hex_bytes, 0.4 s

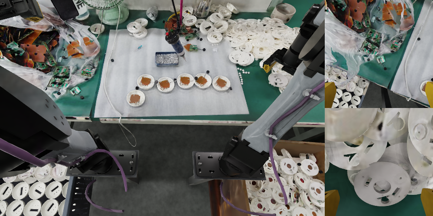R 437 518 392, 13 99 -3, 62 -11 -77, 83. L -327 246 329, -17 88 45, 92 -1 38, 93. Camera 768, 0 89 45, 100 0 0

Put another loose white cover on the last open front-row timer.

81281C8848008008001B9800800800800800800000
